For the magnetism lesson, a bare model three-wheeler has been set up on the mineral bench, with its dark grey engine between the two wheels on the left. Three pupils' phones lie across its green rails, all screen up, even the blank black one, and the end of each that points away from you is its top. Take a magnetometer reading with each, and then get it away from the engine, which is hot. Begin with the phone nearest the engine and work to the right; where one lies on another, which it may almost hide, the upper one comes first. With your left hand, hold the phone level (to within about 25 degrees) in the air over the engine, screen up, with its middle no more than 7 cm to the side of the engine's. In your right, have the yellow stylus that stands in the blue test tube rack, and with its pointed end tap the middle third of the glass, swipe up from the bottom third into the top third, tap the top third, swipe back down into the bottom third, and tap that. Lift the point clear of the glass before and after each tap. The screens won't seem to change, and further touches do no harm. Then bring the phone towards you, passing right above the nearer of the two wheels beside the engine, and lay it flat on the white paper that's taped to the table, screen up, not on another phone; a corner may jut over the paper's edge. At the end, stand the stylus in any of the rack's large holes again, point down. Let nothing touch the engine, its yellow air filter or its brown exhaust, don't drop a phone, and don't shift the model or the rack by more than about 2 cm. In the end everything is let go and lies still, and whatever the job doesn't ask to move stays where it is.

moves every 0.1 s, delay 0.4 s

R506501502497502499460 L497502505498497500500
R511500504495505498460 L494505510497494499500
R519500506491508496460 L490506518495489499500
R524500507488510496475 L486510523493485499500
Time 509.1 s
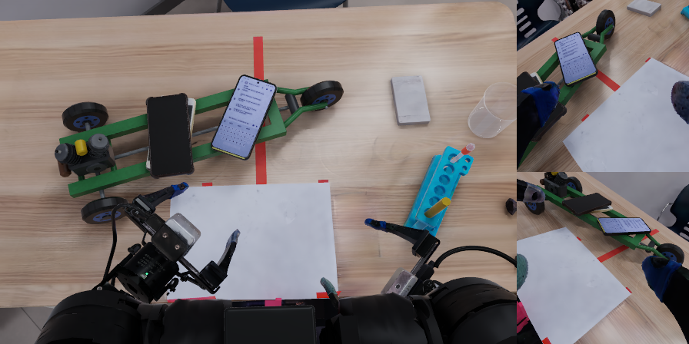C571 R526669280425520563560481577093e574624207 L482674298558532575573520435093e432634213

R527500508488510495487 L485509525494484498500
R527501507488510495500 L485510525493485498500
R526500507488510495500 L486509525493485498500
R526500507488510495500 L486508526494484498500
R526499508488510495500e496499497 L486509525493485498500
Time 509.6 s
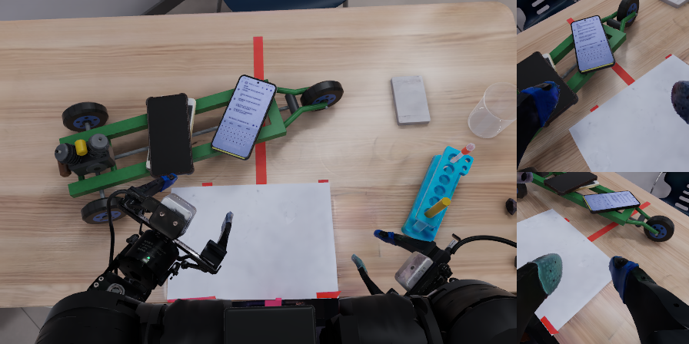C571 R534671283435534568569489572037e574620205 L476678305544539581584514447093e436640214

R526500508487510495500e497502499 L486509525493485498500
R526499509489510495500 L486508526494484498500
R526499509489510495500 L487509526494485498500
R526500510489510495500 L486509526493485498500
R525500511489509495500e505514509 L485509526493485499500
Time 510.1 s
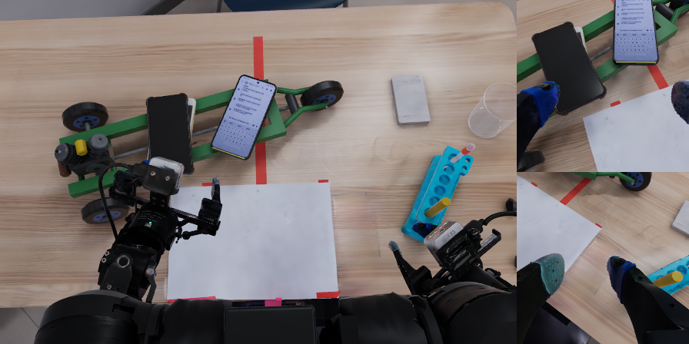C571 R549673286452557567581498559035e574617204 L468684317521550584596506472093e443649221

R523501511490508495500e503519510 L487508525494486499500
R520500512493508496500 L490507521495488499500
R517501510494507496500 L492505517496491499500
R510500506497503498500 L495502510498495500500
R506502506498502499500e498512505 L498500504
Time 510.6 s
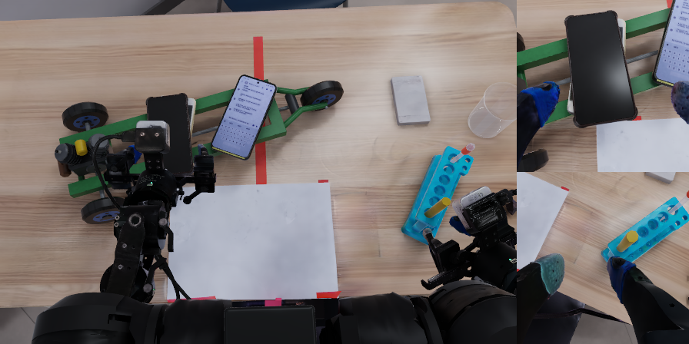C571 R562675290470575559590503543035e577619207 L460689328500561579600501499093e451657233

R506505506497503499500e498514506
R504504507498502500500
R505504504498502499500
R504504505498502499500
R504504505498502499500
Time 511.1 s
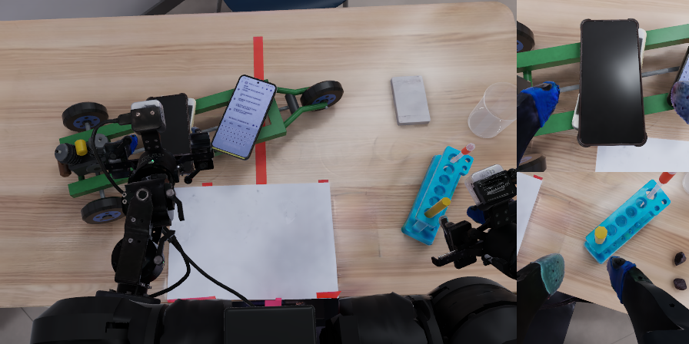C571 R568676294479582554594501535035e580624212 L458691334492564576599501510093e454659240

R504504505498502499500
R502503503
hold
hold
hold
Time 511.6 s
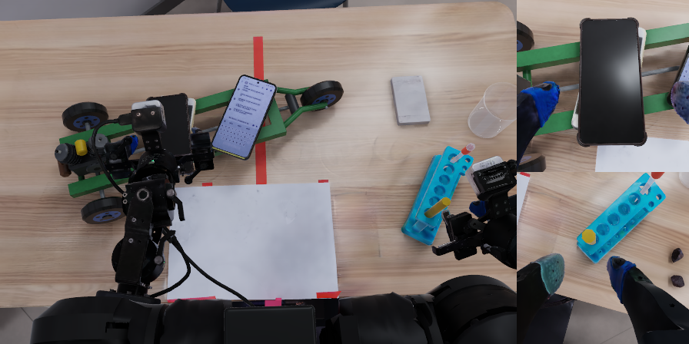C571 R570679296482584551595501532035e582626215 L458691334492565576599501510093e454659240

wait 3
R500505503 L499506500
R499511506 L499512500
R498517508 L499518500500499499500
R497519508500501500500 L501520500
R497518508 L501520499
R497515509 L501518500
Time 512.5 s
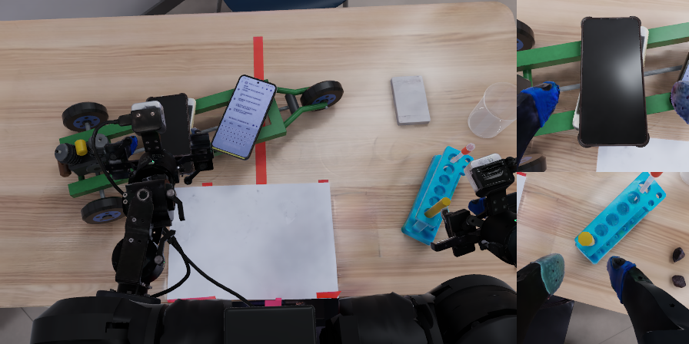C571 R570681297482585550595502531035e582628217 L457693334491565576599501511093e454659240

R498511507 L502514500
R499508505 L502510500
R500504503500499500465 L503504500501500499460
R500501501501499500465 L502501500501500499460
R500499501501500500480 L502500500501500499460e496499500
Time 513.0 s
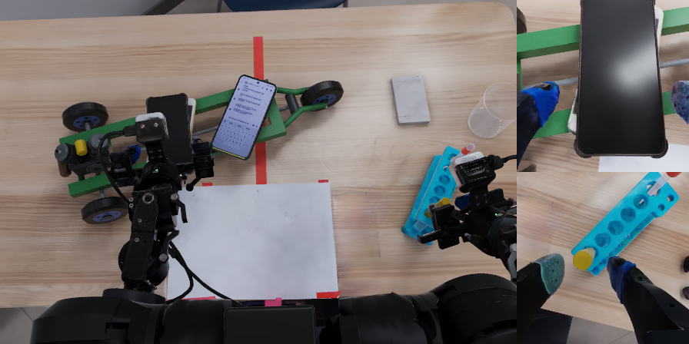C571 R569689301483585550595502530035e583632222 L456702334490565576599502512093e455659241

R499500500500500500488 L501500500500500499460
R499500499500499500488 L502501499500500499460
R499500500500499500488 L501500500500500499460
R499495500 L500495500
R498490501 L500490499
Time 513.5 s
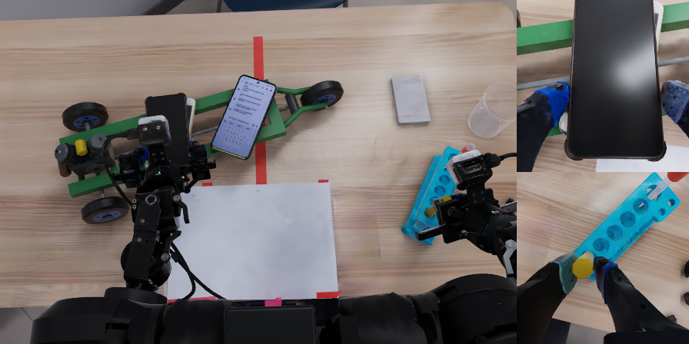C571 R569690302483584551595502530013e583633223 L457703334490564576599501512075e455659241

R499480502 L497478500501503501490
R500475501 L494467501502506503490
R500471501 L490464502503509503490
R499470500 L488467502504510503490
R498467502 L487475501503509504490
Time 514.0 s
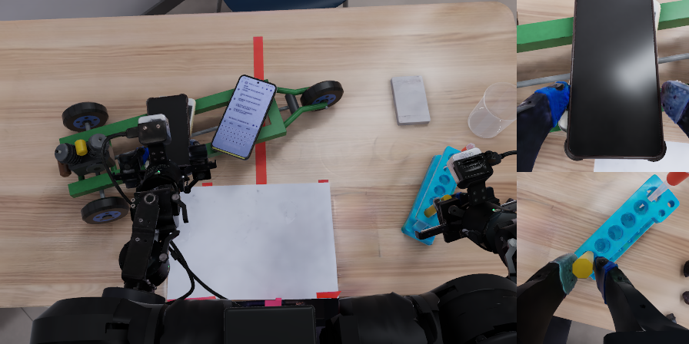C571 R569688302482585550595502530013e584632223 L457702333492566575599500510075e454659241

R497464503502499500490 L489480500502508504490
R496466504 L492484500502507503490
R487477511505497502490 L491484501502507503490
R477484520509494503490 L490485500502508503490
R475488520508494504490 L490486501502506503490
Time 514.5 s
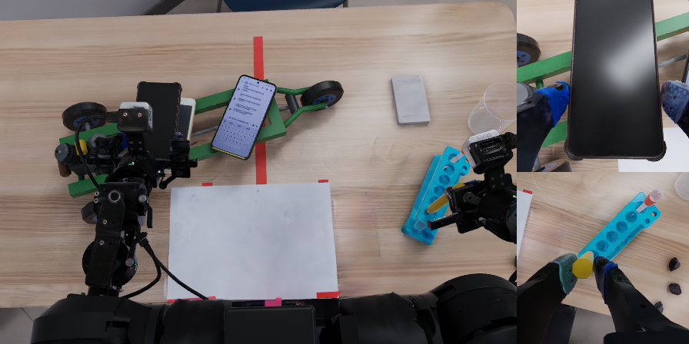C571 R568673303482585550595503530013e586629223 L453689333501565576600505495075e445656239

R474492520508494504490 L489487501502506502490
R472495523510493505490 L489486500502508502490
R473497521509493504490 L486486500503506503490
R475498521508494504490 L484487500503506503490
R473497523509494505490 L484488500502508502490
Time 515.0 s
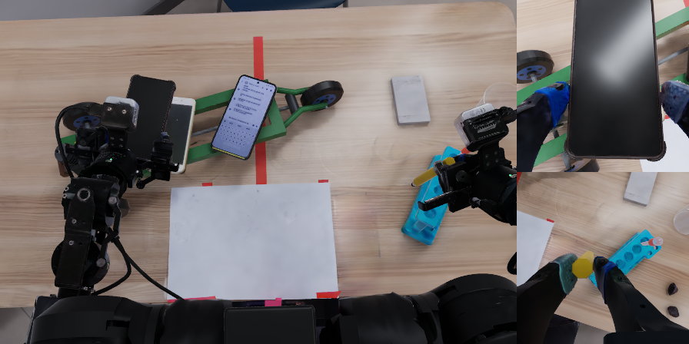C571 R560664310475578557593503536013e588629228 L449684332509565576598509482075e438652238

R476497522509495504490 L482490500502506503490
R475497521508494504490e499508523 L479491500502505503490
R472496522509494504490e495513523 L478492498501506502490
R474495520508494503490 L476492499501505502490
R471494517507494504490 L475494499502504502490
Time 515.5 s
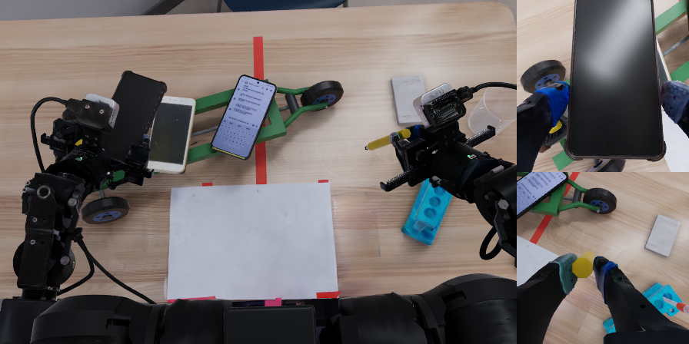C571 R546662319462566565588505547013e590630237 L444680331516564575594512469075e432648238

R468492516507493504490 L475496499502504501490
R468492514506492504490 L476497499501503501490e482478501
R469492511505492503490 L486496500e484480501
R467491509504492502490 L495498500
R467491507503493502490 L501498501
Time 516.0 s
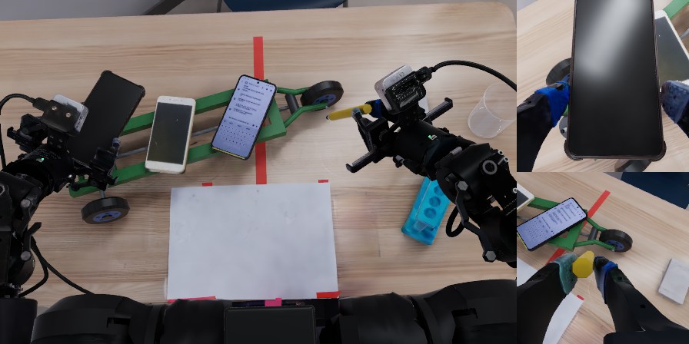C571 R531660330450553568582503558013e586638248 L433677330522564573589517458075e426642237

R467489504503493502490 L501498501
R466489501502492501490 L501496502e493489501
R467489500502492501490 L500496502e491487502
R467488499501492501490
R466489497500491500490
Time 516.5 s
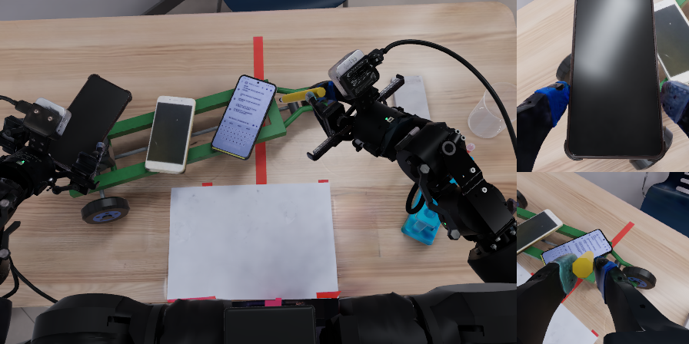C571 R515656334439546564573502568012e578645258 L428677329523565572588517456075e421637237

R468488497501492500490
R468488497501492500490
R466488497500492500490 Le494490502
R468488497500492500490 Le494490502
R468488497501492500490
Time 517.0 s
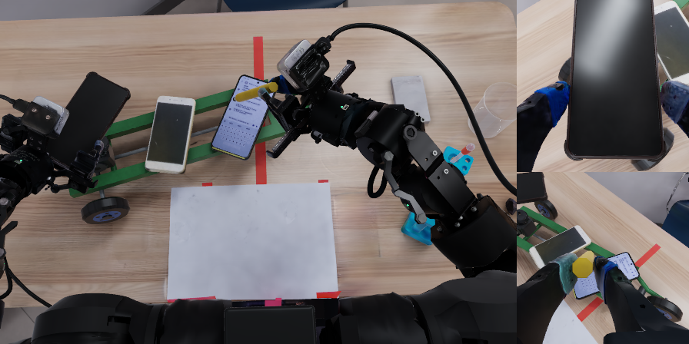C571 R498651333430545555563502578012e570648268 L427677329523564573588518456075e419634237

R466488497501492499490
R467488496500492500490
R468489497500492500490
R466490497500492500490
R467490496500493500490 Le496493502
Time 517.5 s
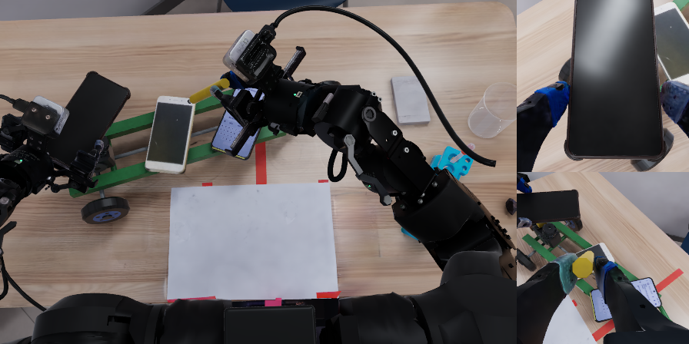C571 R482645331423545545551502586012e559647277 L427676329523564573588518456075e418632238

R467496496500494500490 Le496492502
R466501497501495500490
R469503498501495499490
R481501499500497499490
R486503501e497491509
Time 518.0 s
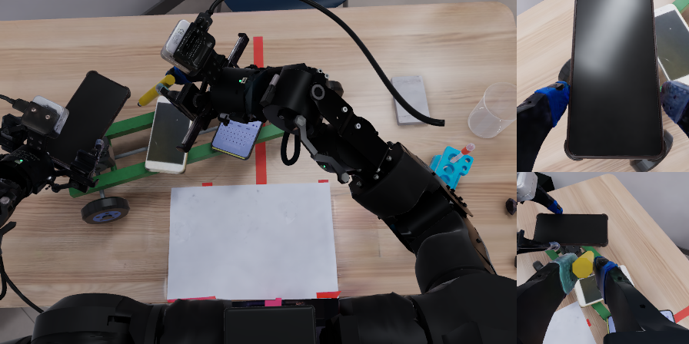C571 R465640329418545535540502592012e548644285 L427676329523564573588518457075e417631238

R485505501e498490509
R486507500
R488505501
R490503500
R492503501e500492506
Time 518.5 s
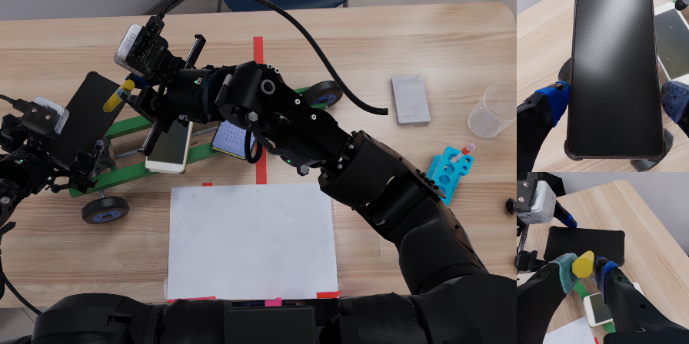C571 R453642328416545531535502594012e540641288 L427676329523564573588518457075e417630238

R493503501500499500490e501491507 Le497495502
R494502501 Le497494502
R494503502
R494502500
R496500499e501494504
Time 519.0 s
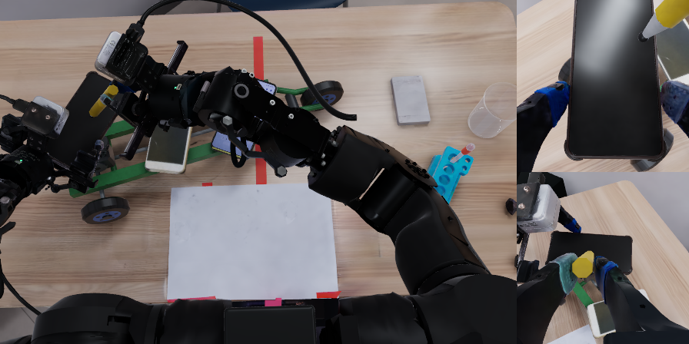C571 R447644327416545530535502594012e538639290 L427676329523564573588518457075e417630238

Re503495504
hold
hold
hold
hold
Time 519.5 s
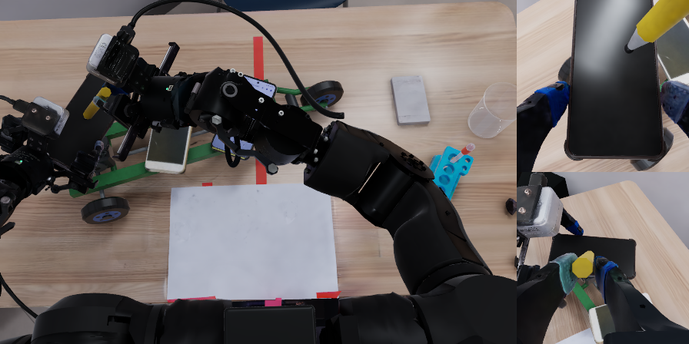C571 R445645327416545529534502594012e537637291 L427677329523564573588518457075e416628238

R501503501
R500506501
R500508500
R501510499
R501510498e506498502
R500509498e505496504
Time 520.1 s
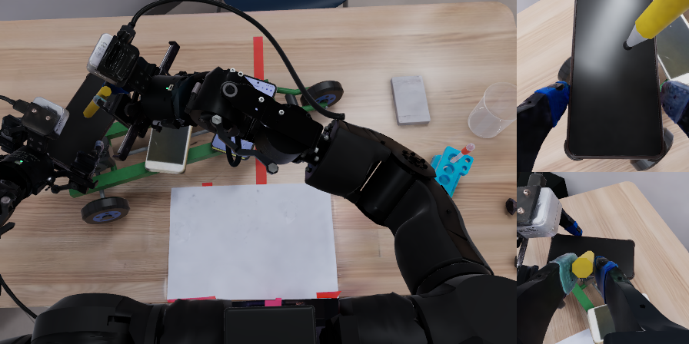C571 R445645328416545530534502594012e537637291 L427677329523564573588518457075e416628238

R499506500
R499505501
R499507500
R498507499
R498508498
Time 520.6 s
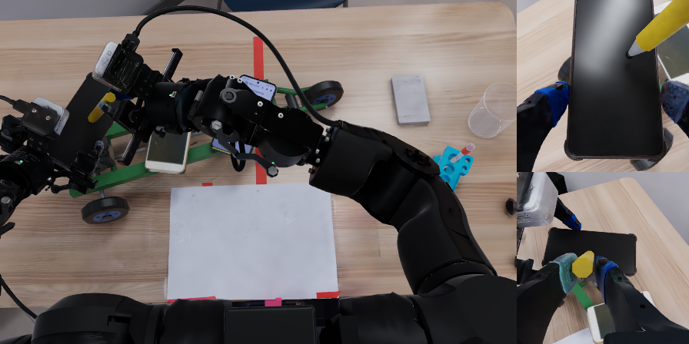C571 R445649328416545530534502594012e538636292 L427677329523564573588518457075e416628238

R498509498
R499511498
R500500500500500500490 L502499500
R500500500 L503499501
L503499501
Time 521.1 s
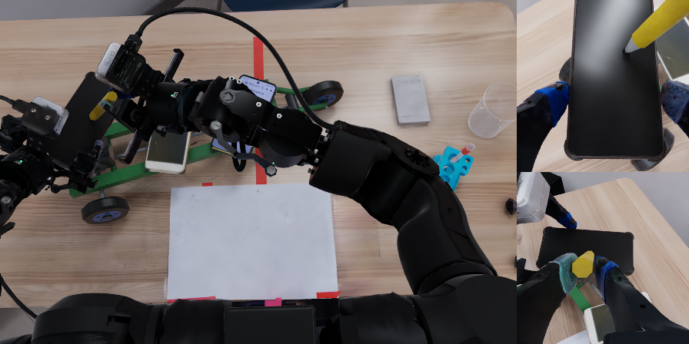C571 R445651329416544531535502594012e538636292 L427677329522564573589518457075e416628238

L502498501
L501499500
L502499500
R501492497 L502499501
R502483494
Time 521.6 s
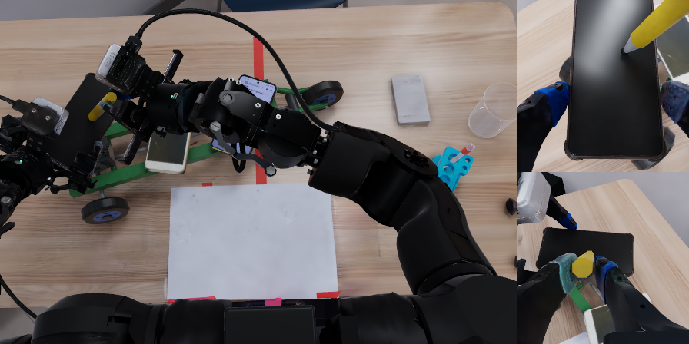C571 R445651329415544530535502594012e538637291 L427677329522565573589518457075e416628239

R494487481
R487494471 L495503499
R485502468 L495503498
R487510477 L496503498
R492515491 L497503498
R497512498 L498503498
R501507501
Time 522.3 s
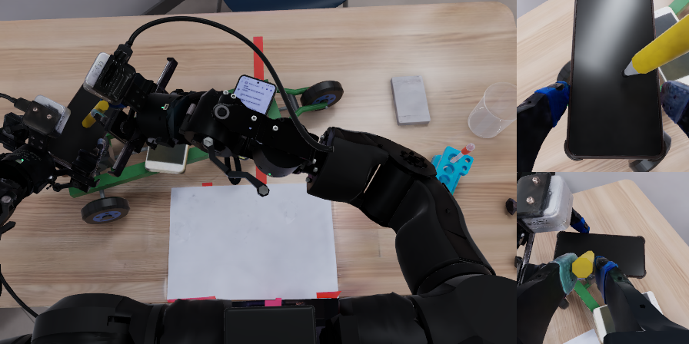C571 R444648324417545532537501593012e538637291 L428676330525563574588517456075e416628239

R508503514 L502500500
R515502527 L502499500
R520501536 L502499501
R520501537 L502499501
R517500531
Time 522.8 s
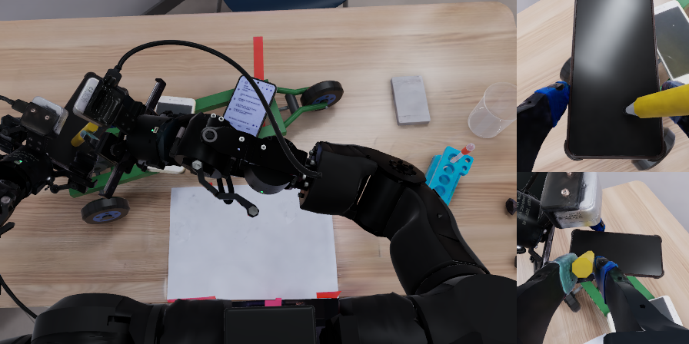C571 R440651318415543529533502594012e536639289 L427677329522564573589518457075e416628238

R515500526
R512500522
R510500517
R507500511
R505499508
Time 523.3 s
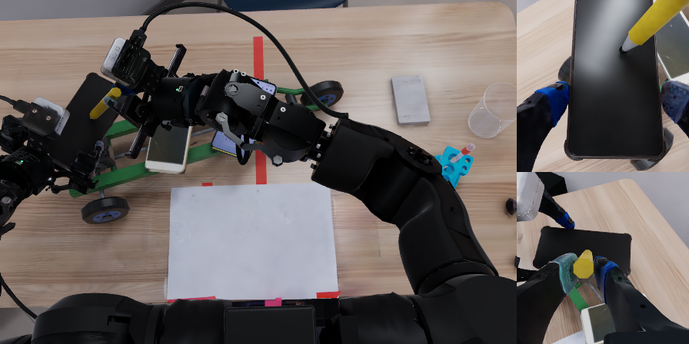C571 R447651332415544529533502594013e539636292 L427677329523564573588518457075e416628238

R503499505e504493504
R503491502e506492505
R502483497
R500485495
R498491497
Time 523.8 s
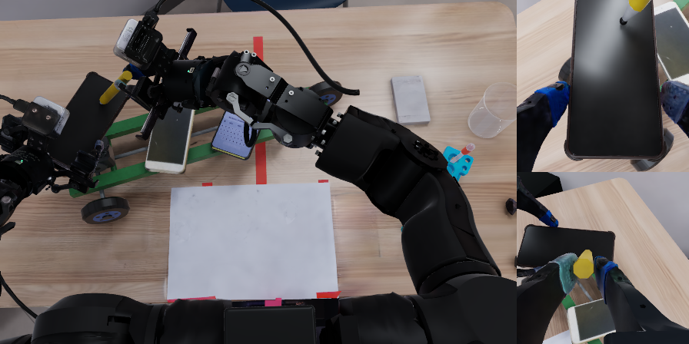C571 R450651337415544529534502594013e540634293 L427677329523564573588518457075e416628238

R500497500
R500497500
R500497500
R500497500
R500497500
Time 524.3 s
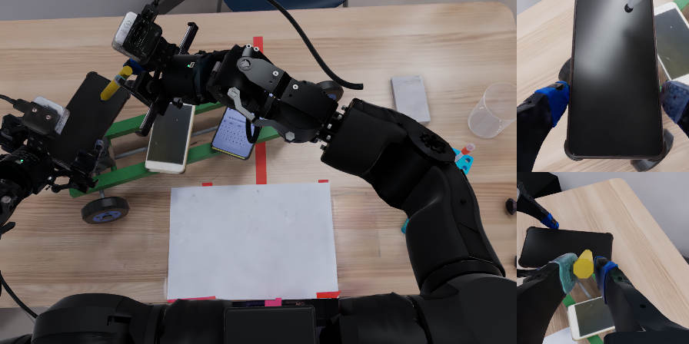C571 R450648337416545530534501594013e541632295 L427677329523564573588518457075e416628238

R500498501
hold
hold
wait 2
R501505500
R501510500
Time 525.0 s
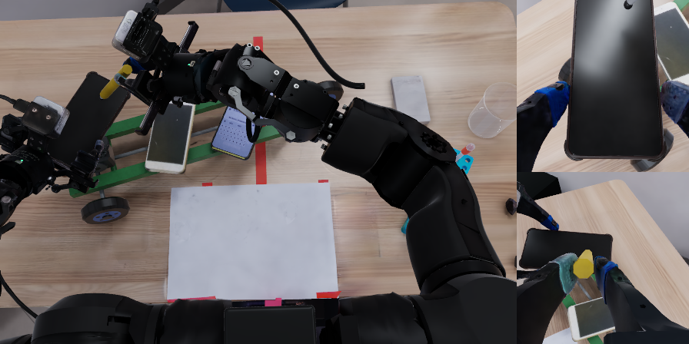C571 R450647337416544530534501594013e542632295 L427677329523564573588518457075e416628238

R500519500
R498527499
R498520498
R498509497
R502489496 L501498501
R505472495 L501498501
R501483496 L500498501
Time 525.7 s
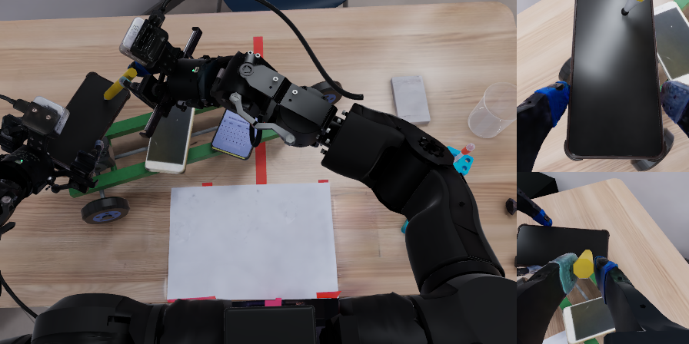C571 R451652338415543531535501594013e542633294 L427677329522564573588518457075e416628238

R499505502
R498524501
R497528500 L499502499
R496517497 L499502499
R497509495
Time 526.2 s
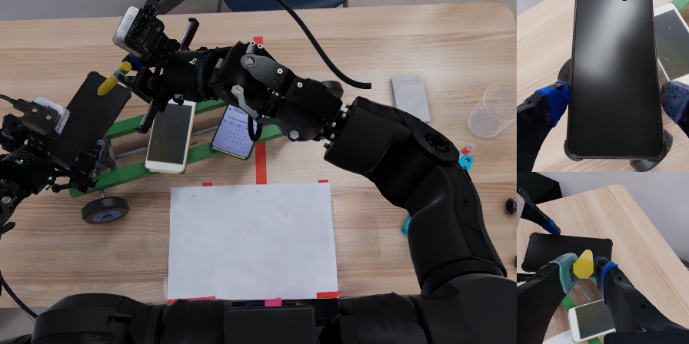C571 R451646337415543531535501594013e542632295 L428676329524564574588518456075e416628238

R492506482
R486504468
R482503461499497499490
R480503459499497500490
R481503460
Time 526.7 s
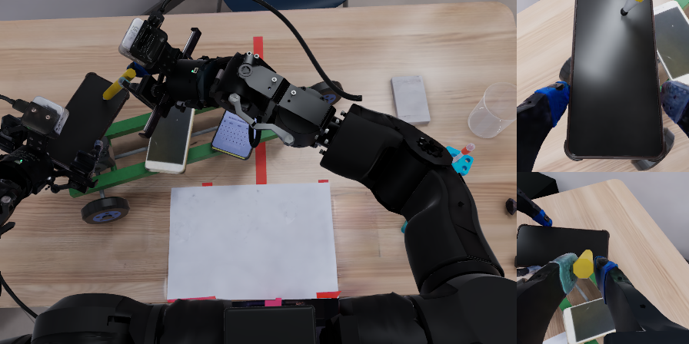C571 R450652338416543532536501593013e541634294 L427677329522564573589518457075e416628238

R482503461499497499490
R488503473499497499490
R495504486e495507493
R501490495e499502498
R505477496
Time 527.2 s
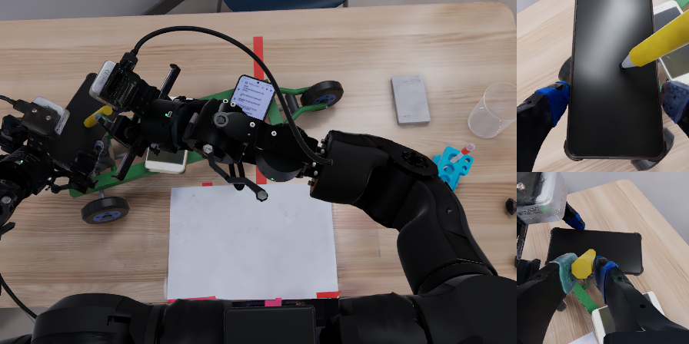C571 R443651323416543534537500593012e538637291 L427677329523564573588518457075e416628238

R502487500
R499504504
R499524504
R498530502
R499521499
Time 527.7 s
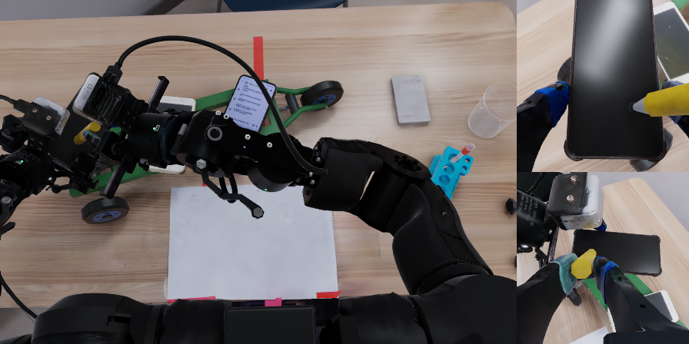C571 R441647317416544531535501594012e537638290 L428677329524564573588518456075e416628238

R500510498
R503493497
R506477496
R505475497
R503479502
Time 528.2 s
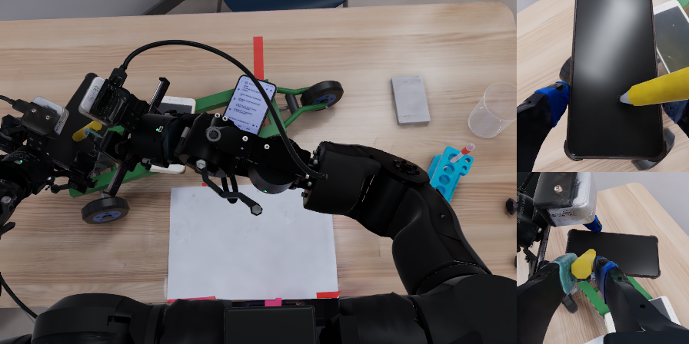C571 R441652319415542531535501594012e537639289 L427677329522564573589518457075e416628238

R503494501
R501498500
hold
hold
hold
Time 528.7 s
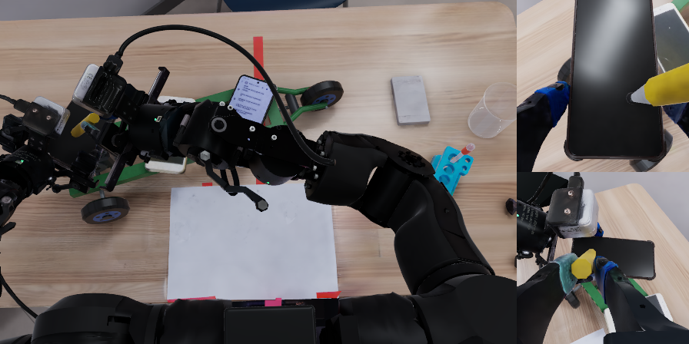C571 R442644318415544530534501594012e537637291 L428677329524564573588518456075e416628238

R506498499 L499501492499500499490
R513496499 L498501485499500498490
R523493502 L498503473498500497490
R530492502 L499505464497499496490
R533493503500502501490 L499507459496499495490
R532494503 L499509458495499495490
R532498505499503500490 L500509458496498494490
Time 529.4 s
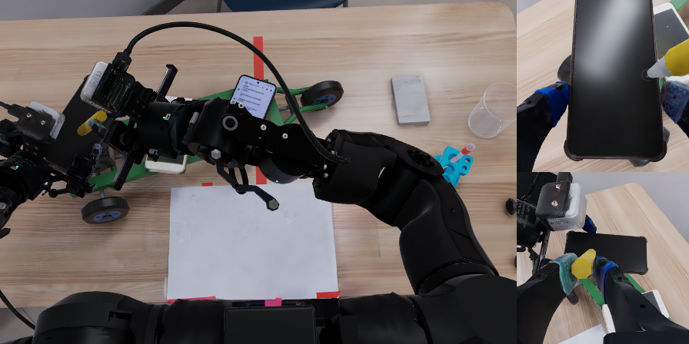C571 R446643319416544530534501594012e541637291 L427675326524563574589516457075e416626235

R532500508500505500490 L502508459496498495490
R531503509500505500490 L507512463497496495490
R531505510499505500490 L513515466498495496490e514496475
R531505511499506500490 L521519473498494497490e514501480
R531506511500506500490 L527522479498493497490
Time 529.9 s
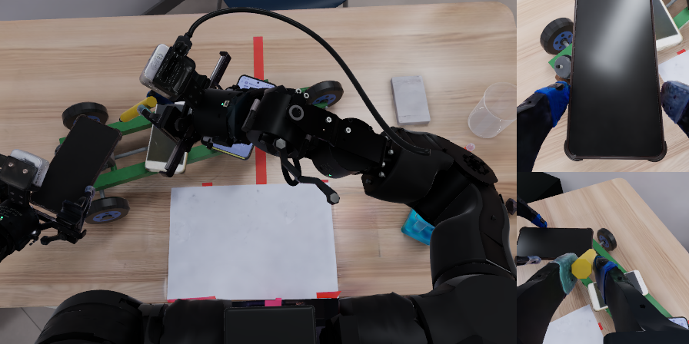C571 R463640322417544534539501592012e555637290 L426677308527563572591507460075e419621222

R531506511500505500490 L532522485499493497490
R531506511499506500490 L533521491500493498490
R531505512500506500490 L533519495500493498490
R530506511500506500490 L533520495500493498490
R531506511499506500490 L533520495501493499490
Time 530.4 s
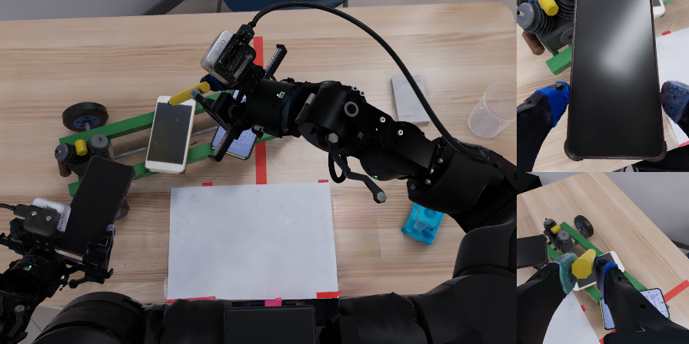C571 R479642328421544543548501587012e567637285 L434686295521564574596502471075e426623211

R530506511499506500490 L534521494500493499490
R531506512500506500490e513500485 L534521494500493498490
R531507512500506500490 L532522494500493498490
R533508513499507499490 L531523494501493499490
R533508513499507499490 L530524494501493499490
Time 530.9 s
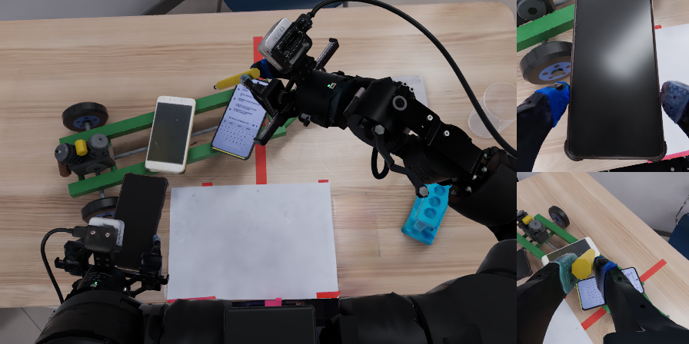C571 R495644335427544551558502581012e576635278 L448696292510564576599502485075e436632208

R532507513499507500490 L526528495500495498490
R532508513499506500490 L521531497500496499490
R520506508499504500490 L512519498
R518506507499504499490 L508517500
R518505507499504500490 L505519501
